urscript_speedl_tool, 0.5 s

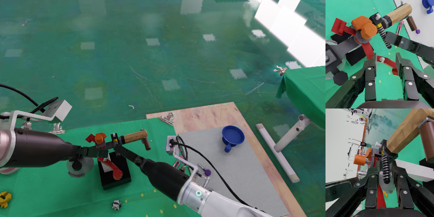R -89 554 307, -78 22 58, 37 91 15, 21. L -136 508 267, 50 78 38, 86 -45 -23, 32. Camera 763, 6 75 65, 100 -7 0

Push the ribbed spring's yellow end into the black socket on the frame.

speedl(in_tool([-0.008, -0.002, -0.007, -0.02, -0.02, 0.00]), a=5) # right
rq_move(215) # right
speedl(in_tool([0.000, 0.000, 0.000, 0.00, 0.00, 0.00]), a=5) # left
rq_move(169) # left
